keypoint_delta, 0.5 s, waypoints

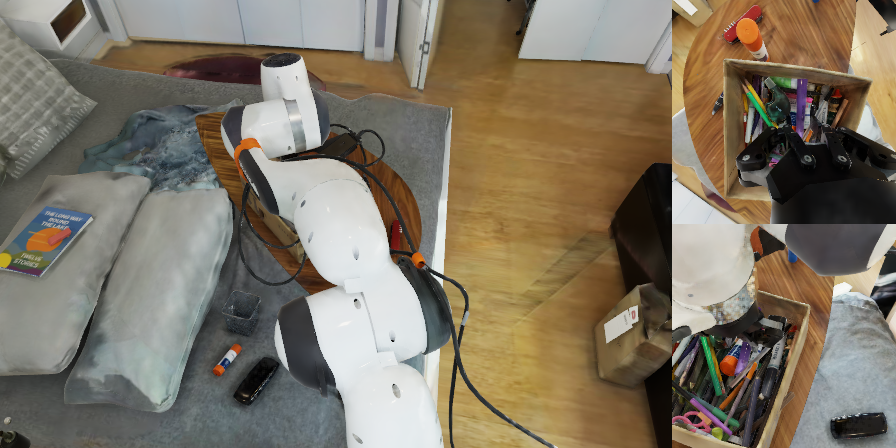R -68 860 704, 8 99 -9, -70 -1 -71, 35. Camera 949, 0 80 59, 100 0 0

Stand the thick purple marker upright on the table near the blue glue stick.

R497533492496499502502500509
